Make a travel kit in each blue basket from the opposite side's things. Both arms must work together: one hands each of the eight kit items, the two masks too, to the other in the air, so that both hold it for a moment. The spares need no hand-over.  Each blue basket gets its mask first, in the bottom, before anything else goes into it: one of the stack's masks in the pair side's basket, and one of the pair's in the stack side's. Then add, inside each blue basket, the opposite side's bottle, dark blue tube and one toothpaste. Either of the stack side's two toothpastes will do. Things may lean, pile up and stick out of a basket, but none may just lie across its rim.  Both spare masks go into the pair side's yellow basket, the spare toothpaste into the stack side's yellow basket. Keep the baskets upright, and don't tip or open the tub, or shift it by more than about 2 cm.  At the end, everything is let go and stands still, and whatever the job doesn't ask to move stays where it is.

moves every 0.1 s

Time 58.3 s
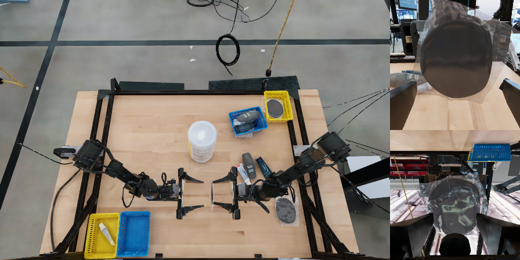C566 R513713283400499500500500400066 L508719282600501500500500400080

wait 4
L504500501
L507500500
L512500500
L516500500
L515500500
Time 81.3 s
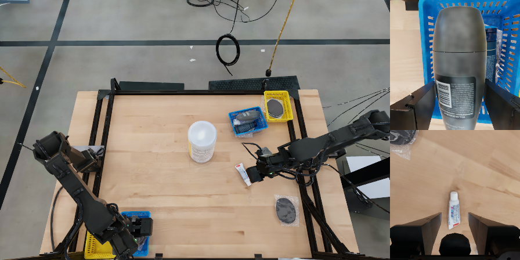C566 R560732302466594491412465467042 L444729252515599491401515496042

hold
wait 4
R494504500501500498500 L500506500
R489509500501500496500 L501511500
R483517500504500488500 L502520499
R481523500506500480500 L503525499
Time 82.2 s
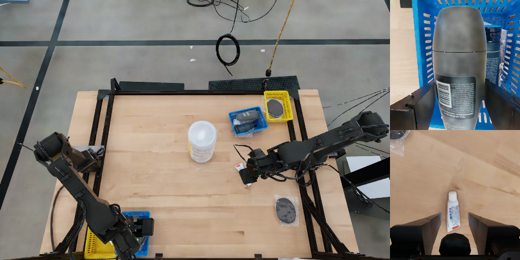C566 R556735302473596494410473466042 L445733252515599492401514496042

R487528500506499478500 L503523500
R495532501504500479500 L502517500
R499528500502500488500 L500510500
R499520500501500496500 L500506500
R499512500500500500460 L500502499500501499514
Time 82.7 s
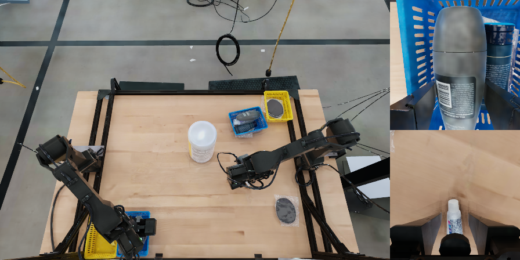C566 R553749302500600500406500465036 L445741252515599492401515496042

R500507500500500500460 L500501499500500500510
R501503500500500500471 L500500500500500500509
R501501500500500500478
R500501500500500500478
R500501500500500499478
hold
